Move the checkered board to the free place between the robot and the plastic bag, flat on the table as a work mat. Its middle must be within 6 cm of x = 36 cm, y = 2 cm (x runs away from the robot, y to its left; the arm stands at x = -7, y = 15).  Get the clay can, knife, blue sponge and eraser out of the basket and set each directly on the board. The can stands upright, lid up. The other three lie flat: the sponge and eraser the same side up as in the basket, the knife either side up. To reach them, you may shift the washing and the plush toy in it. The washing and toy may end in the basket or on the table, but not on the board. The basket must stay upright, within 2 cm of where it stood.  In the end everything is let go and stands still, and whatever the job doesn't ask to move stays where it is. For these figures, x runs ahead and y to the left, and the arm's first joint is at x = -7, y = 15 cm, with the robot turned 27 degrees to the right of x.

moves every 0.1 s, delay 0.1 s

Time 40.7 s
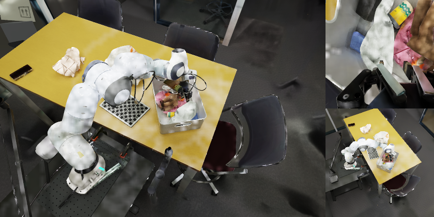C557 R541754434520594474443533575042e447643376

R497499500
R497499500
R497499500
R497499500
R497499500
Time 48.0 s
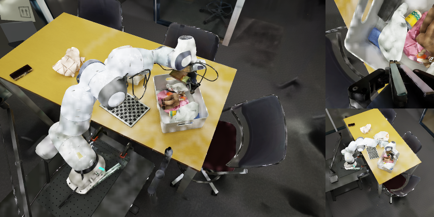C557 R549729429521595476440532574000e445637370

R498499498
R498500498
R498501498
R497501498
R495512500499502500540
R494523502499503501540
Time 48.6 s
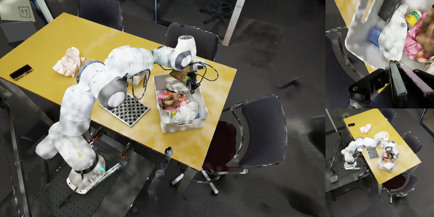C557 R548729429521595476441532574001e445637370

R491541505499504501540
R491555510500504501532
R493565513500504500521
R495570513500504500511
R500566508501504500500
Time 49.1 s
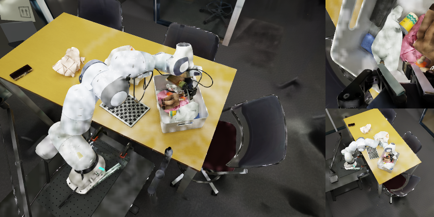C557 R544743429518595474444532576041e446640372

R505560504
R510551500
R512544497
R513535497
R512530498
